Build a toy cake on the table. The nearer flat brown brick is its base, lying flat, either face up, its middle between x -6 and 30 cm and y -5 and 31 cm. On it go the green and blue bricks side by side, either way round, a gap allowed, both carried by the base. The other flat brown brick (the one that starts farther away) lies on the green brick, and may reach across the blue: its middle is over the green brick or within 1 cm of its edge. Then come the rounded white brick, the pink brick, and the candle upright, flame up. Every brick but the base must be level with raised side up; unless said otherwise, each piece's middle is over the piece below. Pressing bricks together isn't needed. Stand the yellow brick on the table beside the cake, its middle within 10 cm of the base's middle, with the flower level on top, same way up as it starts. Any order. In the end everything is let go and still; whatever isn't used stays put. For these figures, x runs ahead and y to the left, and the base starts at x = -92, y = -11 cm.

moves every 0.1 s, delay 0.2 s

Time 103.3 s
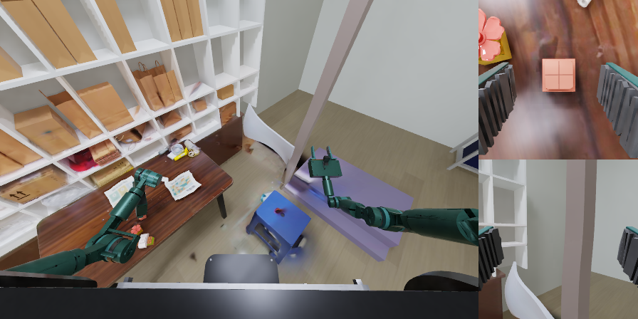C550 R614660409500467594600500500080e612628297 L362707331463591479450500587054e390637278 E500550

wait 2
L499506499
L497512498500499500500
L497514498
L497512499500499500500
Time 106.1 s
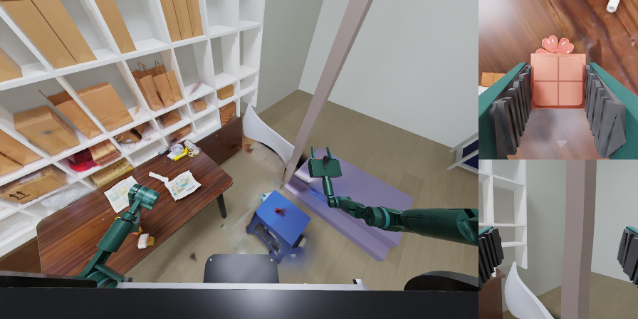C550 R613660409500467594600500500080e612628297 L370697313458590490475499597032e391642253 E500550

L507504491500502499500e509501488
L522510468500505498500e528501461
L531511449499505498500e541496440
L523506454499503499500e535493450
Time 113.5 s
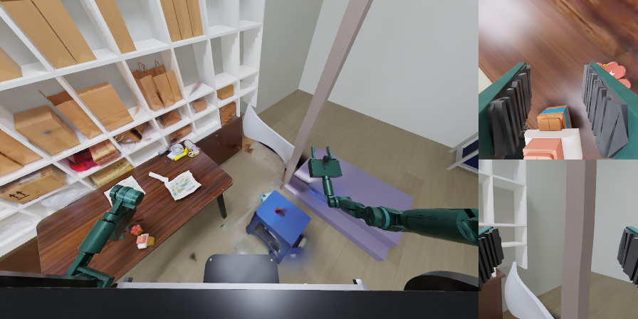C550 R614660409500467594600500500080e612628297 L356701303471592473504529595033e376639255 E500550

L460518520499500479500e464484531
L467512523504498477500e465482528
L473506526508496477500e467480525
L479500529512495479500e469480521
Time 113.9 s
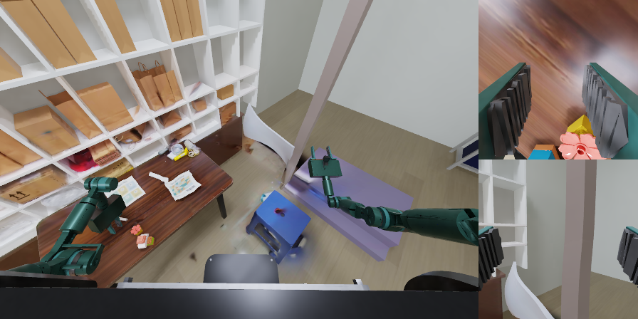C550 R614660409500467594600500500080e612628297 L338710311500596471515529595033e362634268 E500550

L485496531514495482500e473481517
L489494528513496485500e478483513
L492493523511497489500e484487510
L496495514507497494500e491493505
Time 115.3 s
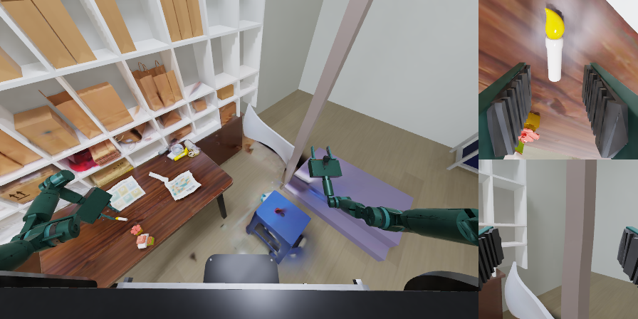C550 R614660409500467594600500500080e612628297 L331711328534594497512499599033e348624277 E500550

L501509500
L502512500
L502514500
L502514500
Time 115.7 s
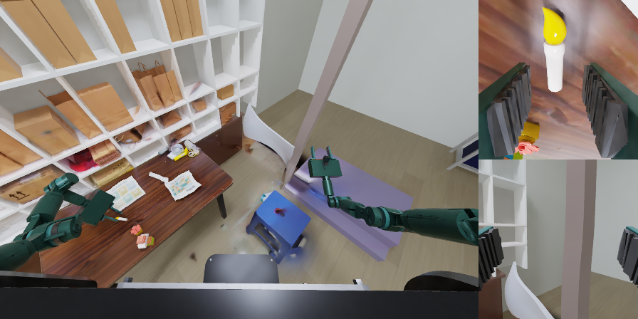C550 R614660409500467594600500500080e612628297 L332715327534594497512499599033e349624278 E500550

L502512500
L501506500500500500475
L499501500500500500475
L499501501500501500484
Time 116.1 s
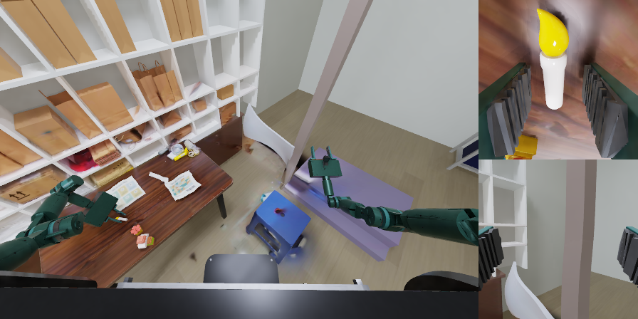C550 R613660409500467594600500500080e612628298 L333719326534594496512500599025e349624280 E500550

L499500503501500500494
hold
hold
hold
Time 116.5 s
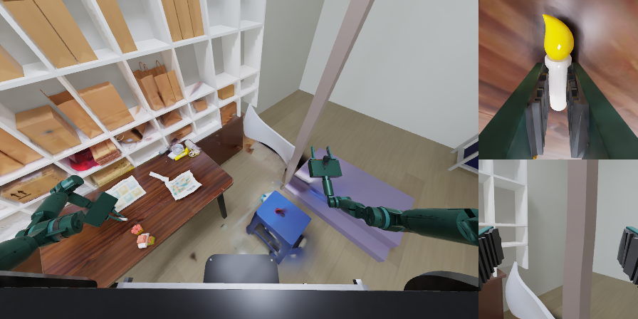C550 R614660409500467594600500500080e612628297 L333719326534594496513500599012e349623280 E500550

L500486501500501500505
L500471501
L503478497495502506500
L506490494489504512500
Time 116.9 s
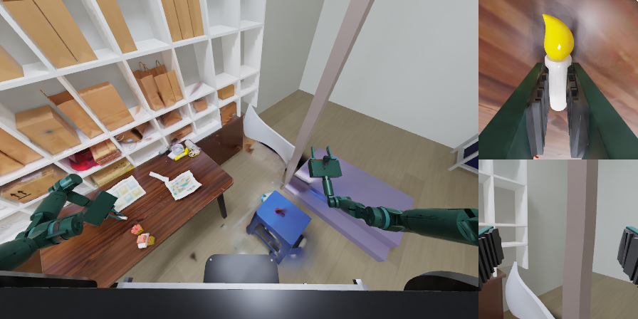C550 R614660409500467594600500500080e612628297 L333713327534594496513499599012e350625279 E500550

L509494494488505514500
L508494495488505514500
L508494494488505514500
L508493495488506514500
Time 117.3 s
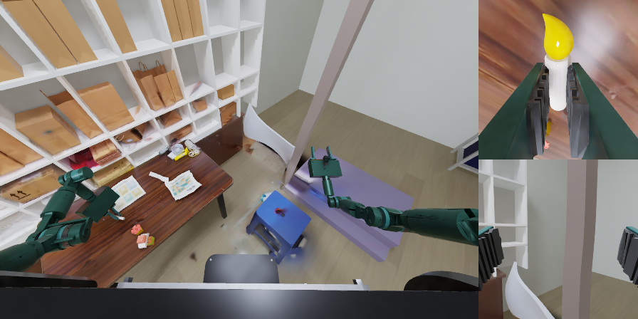C550 R614660409500467594600500500080e612628297 L335710324515596479516519597012e356627280 E500550

L508493495488506514500
L508492495488505514500
L504496498494503507500
hold
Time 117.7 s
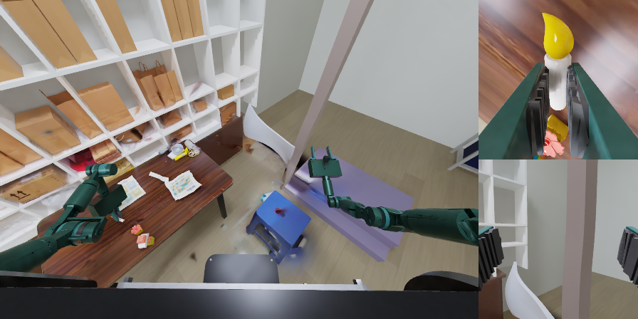C550 R614660409500467594600500500080e612628297 L339707321493592461517540590012e362628284 E500550

hold
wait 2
L498500498499500502500e501501499
L493502492498501506500e502503496
L486504484496502512500e504507489
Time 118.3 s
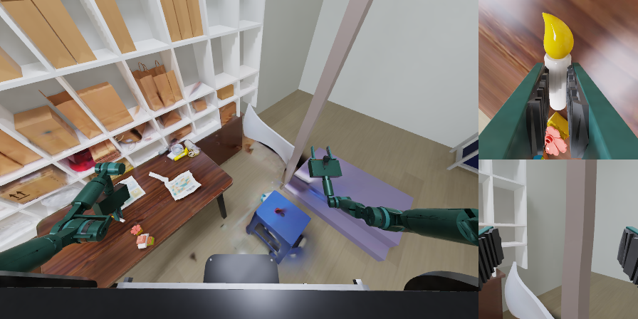C550 R614660409500467594600500500080e612628297 L339706322490591460518541589012e365629285 E500550

L481504477495504518500e506510483
L478502475496506523500e508512477
L478499475497508526500e510514472
L482496477498511527500e511514469
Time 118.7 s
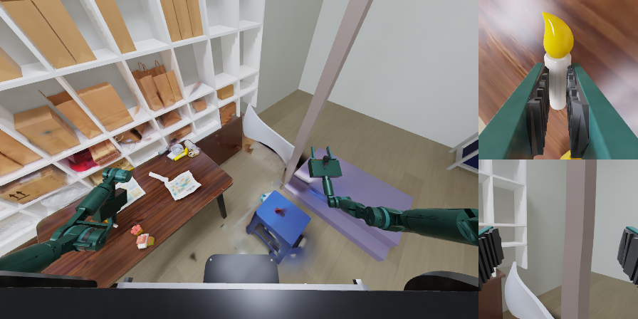C550 R614660409500467594600500500080e612628297 L331707313465583456510550586012e367632279 E500550

L488493481501513528500e512513464
L497491486504516528500e513512460
L508489492508519525500e513510458
L522489495511521521500e514508454
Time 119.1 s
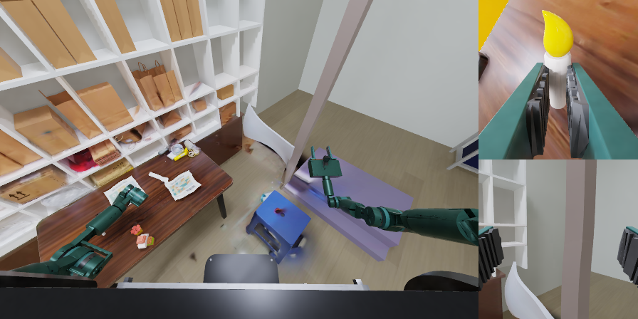C550 R614660409500467594600500500080e612628297 L325704305427560467503551586012e372637264 E500550

L534489497513522517500e514505456
L546490497515522513500e514503456
L556491494516522507500e515500456
L560490491516521503500e513497456
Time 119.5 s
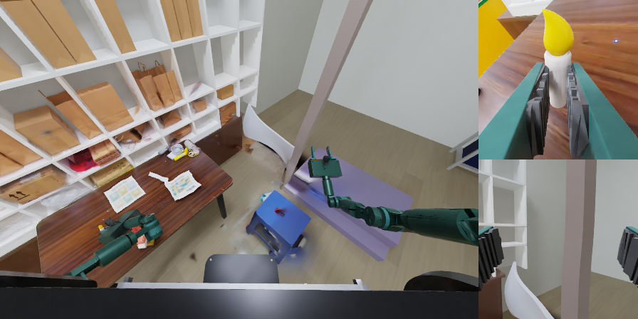C550 R614660409500467594600500500080e612628297 L339699304409540504520535592012e378639246 E500550

L561489487515519500500e513496460
L559488487514516497500e511494465
L555489485512514495500e510494470
L545490487510511495500e508494476
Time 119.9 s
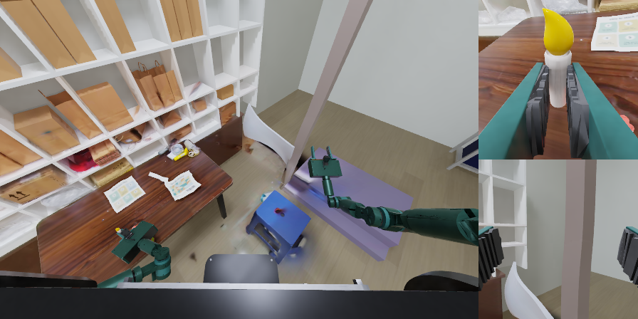C550 R614660409500467594600500500080e612628297 L365694300415534539546513588012e383638230 E500550

L534491490508508495500e506495482
L520495494504504497500e504497490
L507498497e502499496
hold
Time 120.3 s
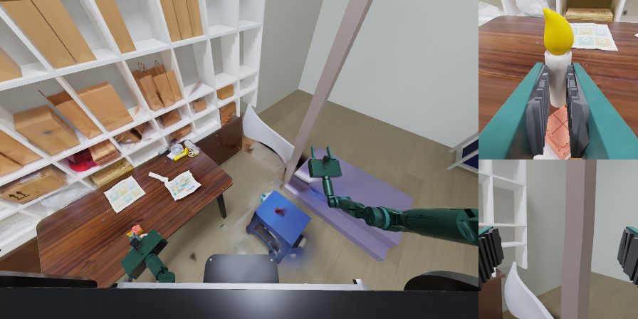C550 R614660409500467594600500500080e612628297 L379690296422534553556500583012e386636221 E500550

hold
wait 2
L501503500
L501504500
L501504500
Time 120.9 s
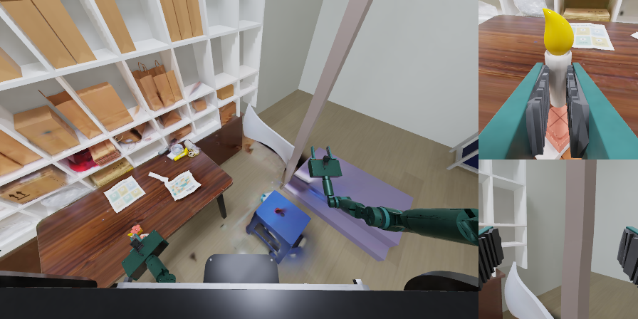C550 R614660409500467594600500500080e612628297 L380690296422534553556500583012e386636221 E500550

L501505499
L502505499
L502504500
L502504500
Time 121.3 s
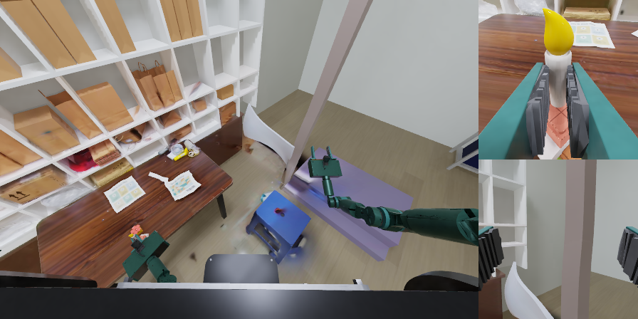C550 R614660409500467594600500500080e612628297 L380692295422534553556500583012e387636221 E500550

L501505500
L501505500
L501503500
hold
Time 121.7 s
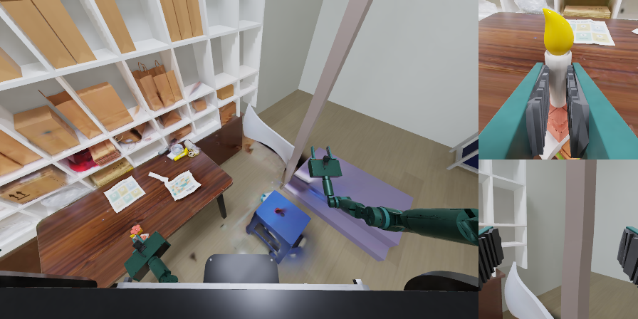C550 R614660409500467594600500500080e612628297 L381693295422534553556500583012e388636222 E500550

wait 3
L500501500
L500502501
L500503501
L500505500
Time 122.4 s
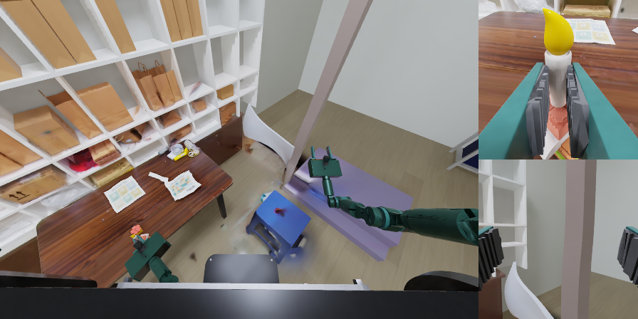C550 R614660409500467594600500500080e612628297 L381694296422534553556500583012e389637222 E500550

L500505500
L500503500
hold
hold
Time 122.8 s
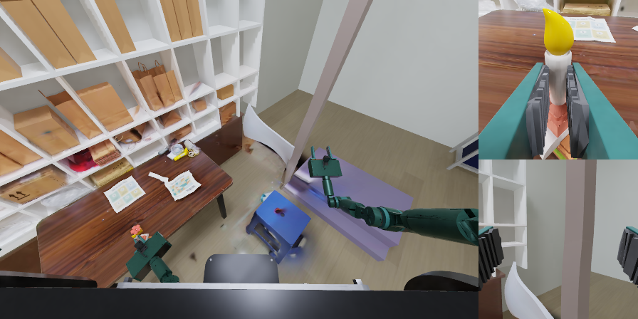C550 R614660409500467594600500500080e612628297 L381695296422534553556500583012e389637222 E500550

hold
hold
L500500500500500499517
L500500500500500499517
L500500500500500500509
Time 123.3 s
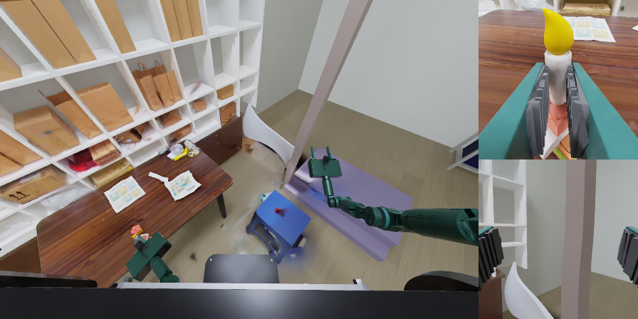C550 R614660409500467594600500500080e612628297 L381695296423534553556500583018e389637222 E500550

hold
hold
hold
L506485496500500500510
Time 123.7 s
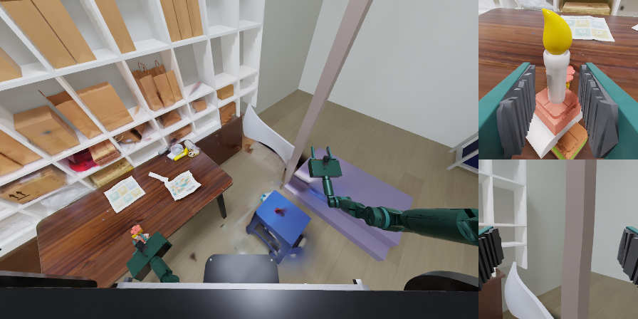C550 R614660409500467594600500500080e612628297 L381695296423534553556499583028e389637222 E500550

L511469492500500500510
L512464491500500500514
L513463490500500500510
L513463490501500500514
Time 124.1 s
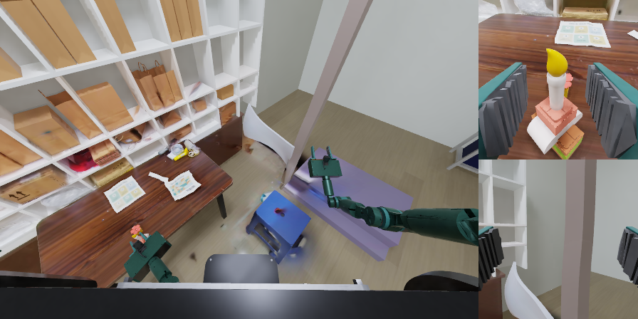C550 R614660409500467594600500500080e612628297 L385685294423534553557500582044e389635219 E500550

L512464491501500500510
L507481495
L502496498e498501503
Le497502504
